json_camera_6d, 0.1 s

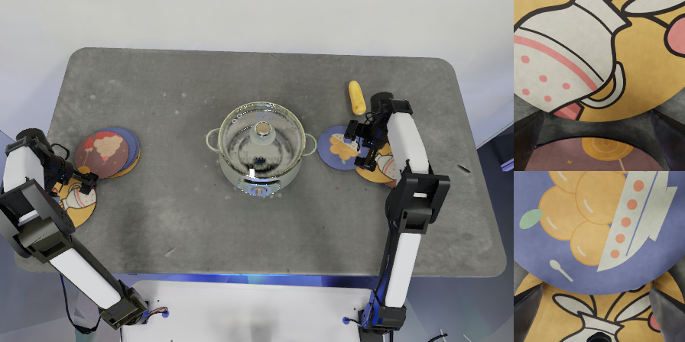R 342 -51 1034, 3 39 92, 42 -84 34, 88. L -516 27 980, 3 29 96, -92 -38 15, 88. Camera 944, 3 -39 -92
{"right": {"position": [0.342, -0.051, 1.034], "rotation": [-0.905, -0.380, 0.193, 0.425, -0.839, 0.341], "gripper": 0.088}, "left": {"position": [-0.516, 0.027, 0.980], "rotation": [-0.402, 0.879, -0.255, -0.915, -0.376, 0.145], "gripper": 0.088}}

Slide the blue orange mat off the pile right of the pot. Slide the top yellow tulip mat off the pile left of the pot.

{"right": {"position": [0.345, -0.050, 1.034], "rotation": [-0.901, -0.377, 0.212, 0.430, -0.839, 0.334], "gripper": 0.088}, "left": {"position": [-0.514, 0.024, 0.982], "rotation": [-0.419, 0.874, -0.246, -0.907, -0.393, 0.148], "gripper": 0.088}}
